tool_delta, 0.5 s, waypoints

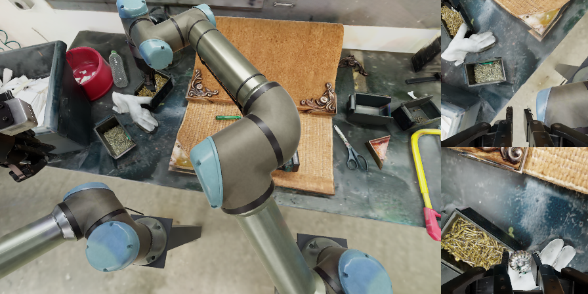R -310 624 521, -20 98 -3, 11 -1 -99, 30. L -397 373 143, -15 97 19, 47 24 -85, 16. Camera 767, -5 93 37, 100 6 0

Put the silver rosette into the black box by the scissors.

R754403443512500557471 L500500500500500500501
